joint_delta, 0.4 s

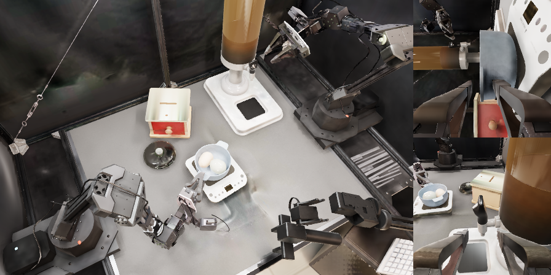R joints -100 -25 50 64 85 -116, 215 -310 233, 5 90 -42, 100 -6 -1, 37. L joints -35 34 48 113 88 -81, -20 74 85, 56 -83 0, 1 1 -100, 23. Camera -411 264 977, 48 -26 -84, -46 -89 1

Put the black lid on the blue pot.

R500500500500500500499 L464474513453496508523
